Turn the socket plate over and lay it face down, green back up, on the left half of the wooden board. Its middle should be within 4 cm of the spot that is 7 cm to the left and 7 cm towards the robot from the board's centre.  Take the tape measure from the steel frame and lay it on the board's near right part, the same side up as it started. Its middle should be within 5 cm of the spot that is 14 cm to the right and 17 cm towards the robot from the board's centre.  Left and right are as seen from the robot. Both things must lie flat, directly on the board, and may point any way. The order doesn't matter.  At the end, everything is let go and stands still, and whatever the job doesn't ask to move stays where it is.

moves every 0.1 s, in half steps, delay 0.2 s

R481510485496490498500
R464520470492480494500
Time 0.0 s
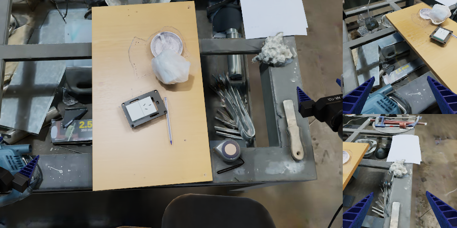C574 R593692325484554582598500520104e615698227 L408697286535558573590501457104e401656172

R441534447487466487500
R421546432483454485500e525476473
R416550428481452485500e529468477
R418552428481454485500
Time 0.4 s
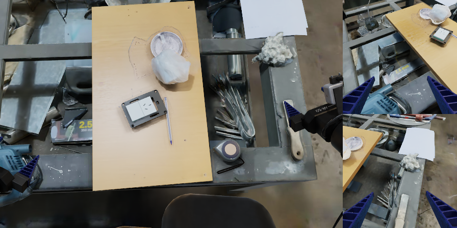C574 R580699315468563571590496543104e616696225 L408697286535558573590501457104e401656172

R416550428481452483500
R414548427481452483500e519464517
R414546427481452485500e521456525
R416550426481450485500
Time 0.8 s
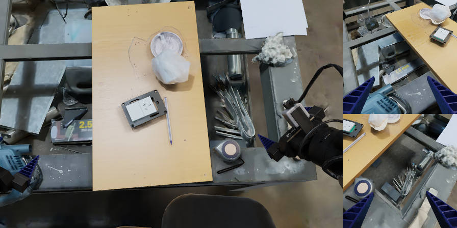C574 R562709299455576547569495572104e620691226 L408697286535558573590501457104e401656172

R431540440485460487500
R448530453489470489500
R473514477494484496500e505478520
R490504493e510480503
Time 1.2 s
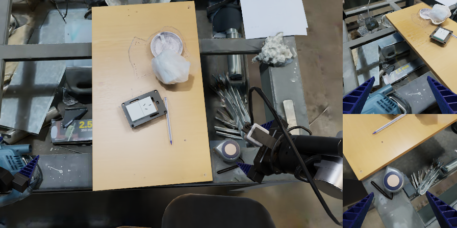C574 R548718287452584525545500589104e621686232 L408697286535558573590501457104e401656172

hold
hold
hold
hold
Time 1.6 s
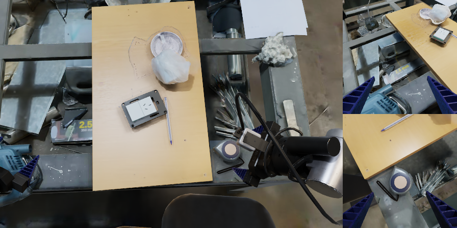C574 R547718286452585523543500590104e621684234 L408697286535558573590501457104e401656172

R494520506500500498485
R487542509502500498485
R478558507500498500491
R478566505
R482552503
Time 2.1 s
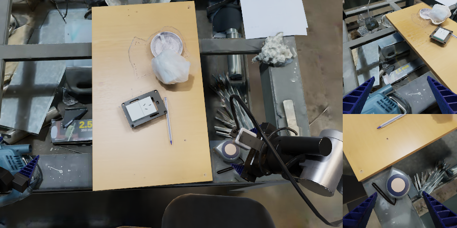C574 R545725288453585524543498590090e620687234 L408697286535558573590501457104e401656172

R486536501
R492518500
R496506498
hold
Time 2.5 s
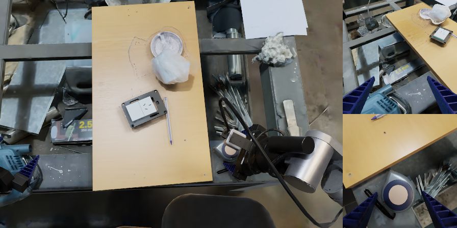C574 R542733289453585523543499590089e617691233 L408697286535558573590501457104e401656172

hold
R498500500500500502460
R498500500500500502460
R498500500500500500472
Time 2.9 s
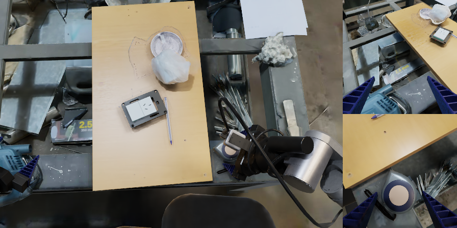C574 R542733289453585523542499591075e617692233 L408697286535558573590501457104e401656172

R498500500500500500484
R500500500500500500484
R500500498500500500484
R500472498
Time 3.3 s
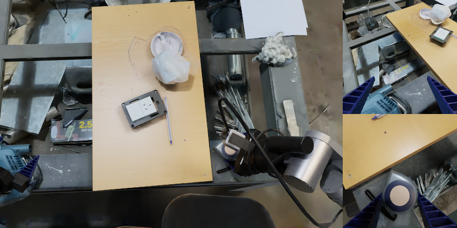C574 R542733289452585523542499591064e617691234 L408697286535558573590501457104e401656172

R500444500
R471424513
R439420517
R400450531
R382484544e424474612
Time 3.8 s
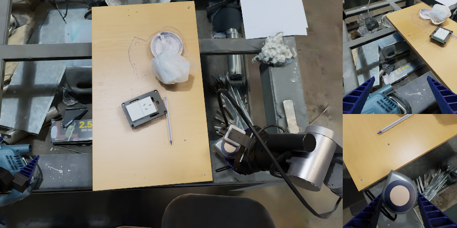C574 R536720290453585523544500590064e613687244 L408697286535558573590501457104e401656172

R408522535e444484569
R444546531
R475550515
R490538503
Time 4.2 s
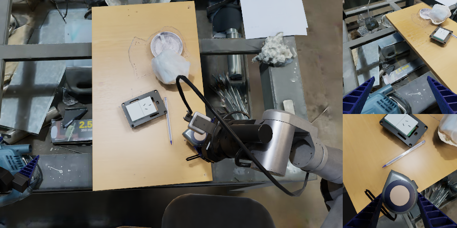C574 R517723298453585523543499590064e603686260 L408697286535558573590501457104e401656172

R500520500
R498506498
hold
hold
